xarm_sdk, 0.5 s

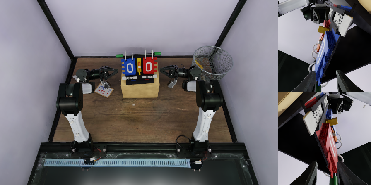R 419 -126 240, 12 99 8, -81 5 59, 26. L 406 151 247, 16 -99 5, 77 9 -63, 25. Camera -172 3 959, 52 1 -86, 0 -100 -1
right.set_servo_cartesian([418.7, -126.5, 240.4, 82.6, 53.6, 167.2])
right.set_gripper_position(232)
left.set_servo_cartesian([406.3, 151.3, 247.5, -85.6, 50.8, -167.7])
left.set_gripper_position(232)

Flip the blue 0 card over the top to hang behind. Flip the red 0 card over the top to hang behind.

right.set_servo_cartesian([422.1, -120.8, 235.7, 83.2, 52.8, 168.7])
right.set_gripper_position(222)
left.set_servo_cartesian([407.7, 136.1, 236.5, -87.5, 53.9, -172.6])
left.set_gripper_position(225)
